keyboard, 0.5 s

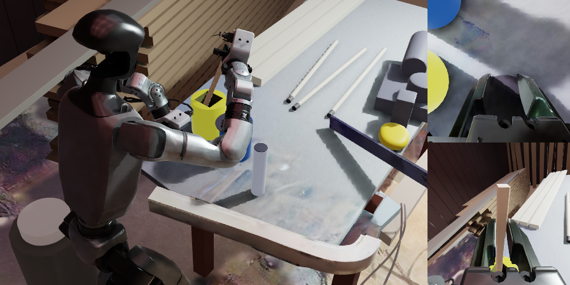R 38 684 1181, -10 5 99, 94 34 7, 12. L -106 945 1074, 37 85 -37, -69 -1 -72, 38. Camera 957, 0 65 76, 100 0 0

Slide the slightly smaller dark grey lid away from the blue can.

R> a2 r25 w1 i1 q1 l1 x12 L> a7 w6
